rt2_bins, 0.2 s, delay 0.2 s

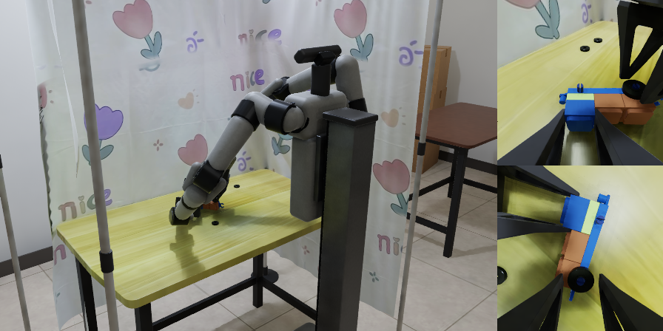R 407 100 54, 16 16 -97, 69 -72 0, 36. L 445 162 33, 48 -84 -25, -87 -49 -1, 30. Camera -1048 1182 848, 71 -61 -34, -65 -76 0

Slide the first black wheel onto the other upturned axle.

0 128 128 138 128 128 128 141 128 128 128 128 128 128 255
